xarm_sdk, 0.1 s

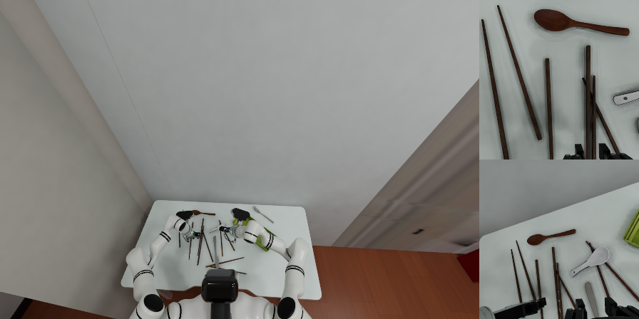R 411 34 228, 39 45 -81, -4 -87 -50, 29. L 430 224 81, 19 -9 -98, 5 -99 10, 22. Camera -73 -64 1306, 70 1 -72, 1 -100 0
right.set_servo_cartesian([411.4, 33.6, 227.7, -148.3, -18.4, -13.9])
right.set_gripper_position(394)
left.set_servo_cartesian([430.2, 224.0, 80.8, 174.4, -10.7, 3.7])
left.set_gripper_position(303)

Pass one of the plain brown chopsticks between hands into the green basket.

right.set_gripper_position(381)
left.set_servo_cartesian([418.9, 246.4, 72.8, 176.4, -10.8, 4.3])
left.set_gripper_position(302)
